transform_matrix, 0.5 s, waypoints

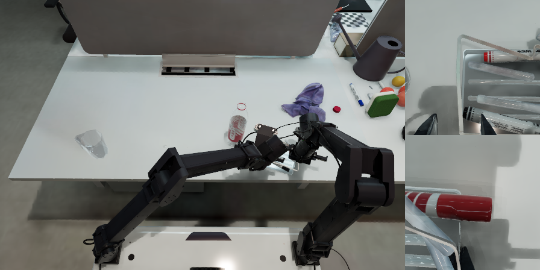R 322 -339 17, 15 -6 -99, -34 -94 1, 2. L 341 -191 63, 66 -23 -72, -34 -94 -1, 34. Camera -123 20 841, 56 0 -83, 1 -100 1
right matrix: 0.929 -0.339 0.148 0.322 -0.334 -0.941 -0.060 -0.339 0.159 0.006 -0.987 0.017; gripper: 0.002
left matrix: 0.673 -0.342 0.656 0.341 -0.255 -0.940 -0.229 -0.191 0.695 -0.013 -0.719 0.063; gripper: 0.034

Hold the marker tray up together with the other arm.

right matrix: 0.929 -0.340 0.146 0.322 -0.334 -0.941 -0.062 -0.340 0.159 0.008 -0.987 0.017; gripper: 0.000
left matrix: 0.675 -0.358 0.645 0.383 -0.273 -0.933 -0.233 -0.205 0.686 -0.018 -0.728 0.031; gripper: 0.029
